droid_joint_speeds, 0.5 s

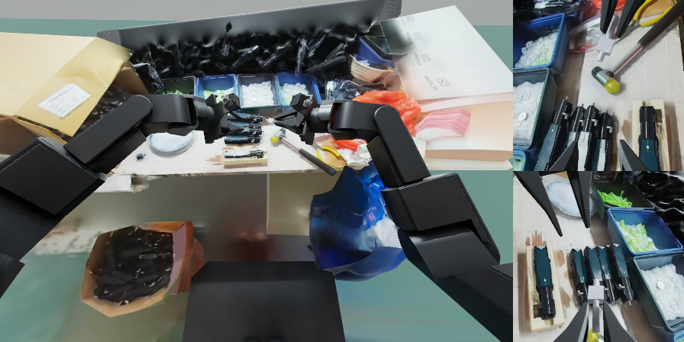R joints -27 17 19 -87 -8 60 21, 588 -35 150, 38 83 -41, 89 -22 40, 11. L joints 40 -35 -49 89 24 -40 -26, 590 73 140, 39 -71 -58, -90 -17 -39, 28. Torso joints 114. Base. Camera 219 24 532, 50 0 -87, 0 -100 0

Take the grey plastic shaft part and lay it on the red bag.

[0.23, -0.03, -0.19, -0.23, -0.01, -0.34, 0.21, 0.95, -0.19, -0.11, 0.16, 0.04, 0.10, 0.29, -0.03, 0.70, 0.000, 0.000, 0.000, 0.000]
